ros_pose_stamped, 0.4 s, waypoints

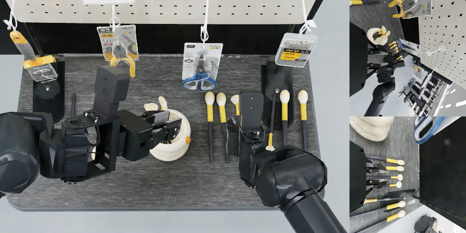R 581 -141 47, 67 6 -74, 7 -100 -2, 19. L 470 20 314, 49 -67 -55, -57 -73 38, 26. Camera 132 -9 1143, 39 2 -92, 5 -100 0
right_pose: {position: {x: 0.5807, y: -0.1410, z: 0.0469}, orientation: {x: -0.933, y: -0.029, z: -0.358, w: 0.019}}
right_gripper: {position: 0.0191}
left_pose: {position: {x: 0.4703, y: 0.0196, z: 0.3136}, orientation: {x: 0.858, y: -0.201, z: 0.360, w: 0.307}}
left_gripper: {position: 0.0256}

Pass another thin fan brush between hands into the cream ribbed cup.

right_pose: {position: {x: 0.5901, y: -0.1446, z: 0.0333}, orientation: {x: -0.932, y: -0.026, z: -0.362, w: 0.014}}
right_gripper: {position: 0.0185}
left_pose: {position: {x: 0.4713, y: 0.0188, z: 0.3134}, orientation: {x: 0.858, y: -0.200, z: 0.361, w: 0.307}}
left_gripper: {position: 0.0258}
